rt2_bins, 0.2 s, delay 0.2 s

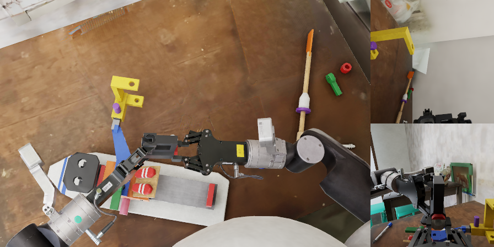R 306 -57 226, 44 89 14, 90 -43 -9, 23. L 326 4 252, 34 -93 -13, -4 -15 99, 59. Camera 154 5 979, 25 -12 -96, -44 -90 0

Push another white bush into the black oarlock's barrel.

0 126 124 127 128 128 128 121 128 128 128 128 128 128 191
